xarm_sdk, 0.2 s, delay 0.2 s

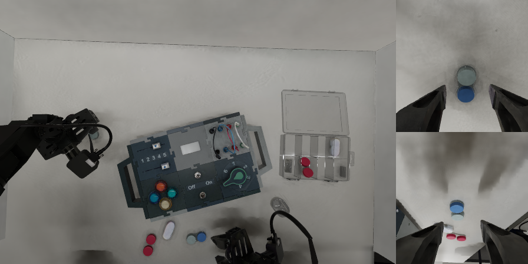R 122 -56 69, -10 50 -86, -98 -20 0, 48. L 427 312 49, 0 1 -100, -59 80 1, 49. Camera 420 9 631, 3 -2 -100, 1 -100 2
right.set_servo_cartesian([122.0, -55.5, 69.5, 179.7, 30.8, -78.8])
right.set_gripper_position(599)
left.set_servo_cartesian([427.5, 312.4, 49.1, 179.6, 0.3, -143.5])
left.set_gripper_position(612)

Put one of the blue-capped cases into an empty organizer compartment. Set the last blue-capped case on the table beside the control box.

right.set_servo_cartesian([123.1, -31.6, 58.1, 179.7, 30.7, -78.2])
right.set_gripper_position(584)
left.set_servo_cartesian([427.5, 312.4, 49.0, 179.6, 0.3, -143.5])
left.set_gripper_position(614)
